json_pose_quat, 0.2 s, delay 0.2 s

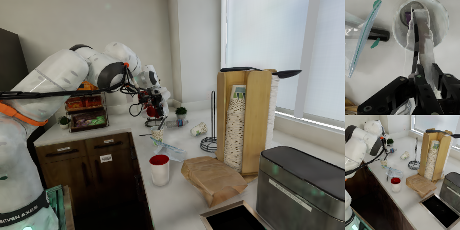R 687 322 176, 16 -14 -98, 58 82 -2, 18. Camera 148 -605 496, 53 80 -27, 82 -57 -6
{"arm": {"position": [0.687, 0.322, 0.176], "rotation": [0.097, 0.301, 0.948, -0.041], "gripper": 0.018}}

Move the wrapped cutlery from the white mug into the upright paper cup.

{"arm": {"position": [0.689, 0.321, 0.168], "rotation": [0.112, 0.306, 0.945, -0.037], "gripper": 0.032}}
